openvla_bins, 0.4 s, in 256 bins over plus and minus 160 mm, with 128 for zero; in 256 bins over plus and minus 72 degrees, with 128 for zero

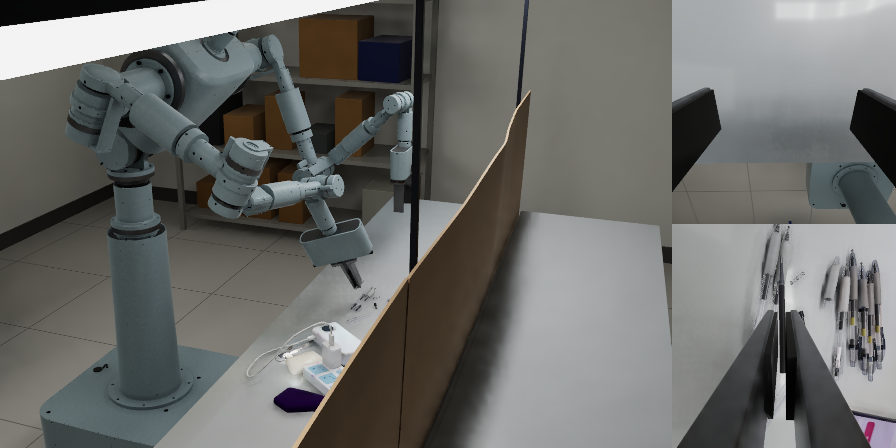R 51 144 1919, 38 74 56, 92 -23 -32, 4. L 200 -61 2261, 1 95 32, -35 30 -89, 88. Camera 867, 0 -94 -34

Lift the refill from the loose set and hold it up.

125 132 125 126 129 125 0 128 128 128 128 128 128 254
